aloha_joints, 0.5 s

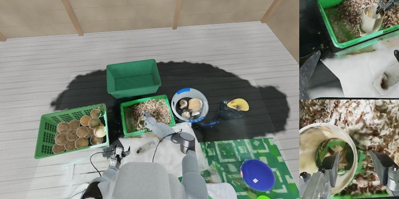R joints -12 82 -59 51 96 -27 35, 590 28 78, 41 12 -91, 26 -97 -1, 46. L joints 114 -75 -30 -123 -11 15 0, 309 207 235, 82 -13 -56, -15 -99 2, 101. Camera 68 -21 1469, 48 2 -88, 3 -100 0
[1.989, -1.307, -0.527, -2.151, -0.185, 0.257, 0.005, 1.00, -0.207, 1.436, -1.024, 0.893, 1.678, -0.475, 0.604, 0.45]

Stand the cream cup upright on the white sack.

[1.989, -1.307, -0.527, -2.151, -0.185, 0.257, 0.005, 1.00, -0.201, 1.439, -1.037, 0.895, 1.684, -0.465, 0.609, 0.00]
